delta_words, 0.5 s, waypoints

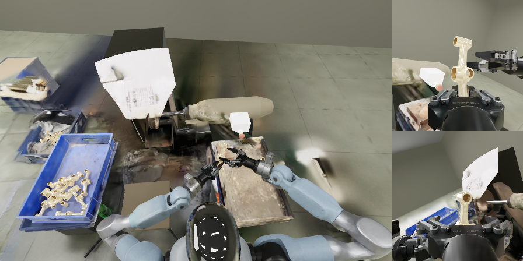R 118 888 562, -86 11 50, 50 38 78, 104. L 113 950 543, 71 9 70, 69 -26 -67, 21. Camera 1744, -2 78 63, 100 2 0

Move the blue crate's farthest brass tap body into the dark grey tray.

R left 2 down 1 away 3 tipnear 1 close 4 L close 21
